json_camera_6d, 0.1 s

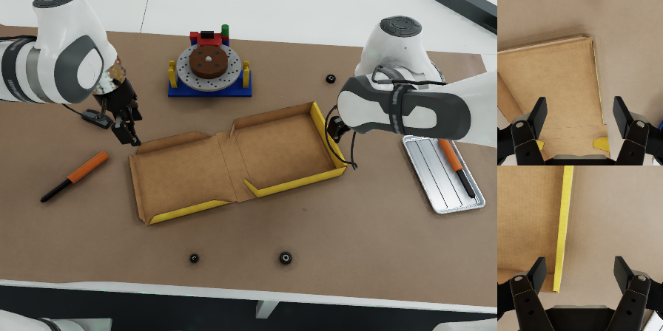R 255 -80 913, -2 46 89, 90 -37 21, 74. L -264 -82 846, 11 52 84, -12 -84 54, 75. Camera 837, 4 -49 -87
{"right": {"position": [0.255, -0.080, 0.913], "rotation": [-0.429, -0.806, 0.407, 0.903, -0.372, 0.214], "gripper": 0.074}, "left": {"position": [-0.264, -0.082, 0.846], "rotation": [-0.987, 0.158, 0.033, -0.116, -0.836, 0.536], "gripper": 0.075}}

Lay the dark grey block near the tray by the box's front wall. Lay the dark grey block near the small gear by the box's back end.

{"right": {"position": [0.273, -0.096, 0.915], "rotation": [-0.544, -0.744, 0.388, 0.838, -0.463, 0.287], "gripper": 0.075}, "left": {"position": [-0.301, -0.104, 0.858], "rotation": [-0.998, 0.031, 0.050, 0.002, -0.839, 0.544], "gripper": 0.075}}
